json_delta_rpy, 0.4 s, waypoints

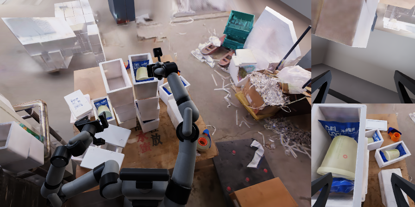R 584 -42 667, 72 19 -67, 26 -96 1, 83. L 278 249 646, 94 3 -35, -13 95 -28, 89. Camera -151 -27 1382, 57 -1 -82, 1 -100 2

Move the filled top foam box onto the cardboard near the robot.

{"right": {"position": {"x": 23.4, "y": 12.6, "z": -35.0}, "rotation": {"roll": 0.6, "pitch": -1.3, "yaw": -3.1}, "grip": 0.67}}
